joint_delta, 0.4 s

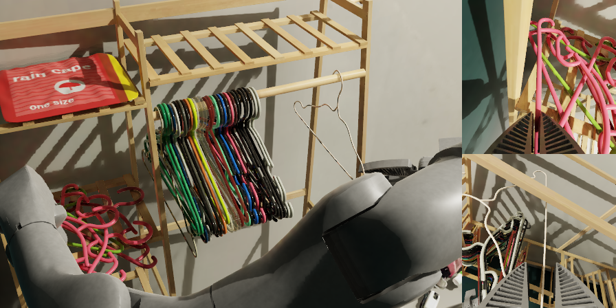R joints -121 -53 22 -107 109 -20 24, 453 -303 88, 83 51 -23, 2 -43 -90, 37. L joints 32 52 30 -75 -84 58 21, 689 383 27, 57 -8 -82, 8 -99 15, 8. Camera -220 573 824, 68 -50 -54, -59 -81 0

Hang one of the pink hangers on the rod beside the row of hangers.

R397526577475447489618501 L734605341289374383526492
